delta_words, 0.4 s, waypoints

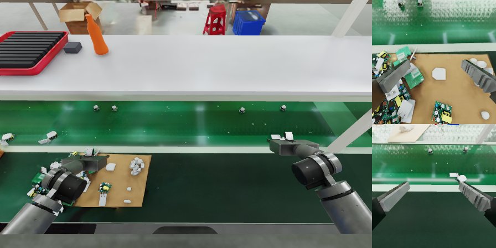R 418 665 453, 0 68 73, 100 0 0, 77. L -415 751 422, 1 73 68, 100 1 -2, 78. Base. Camera 881, 0 77 64, 100 0 0

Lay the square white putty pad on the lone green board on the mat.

R right 0 L right 13 down 74 near 3 tipnear 27 cw 1 tipleft 1 close 6 B500500500
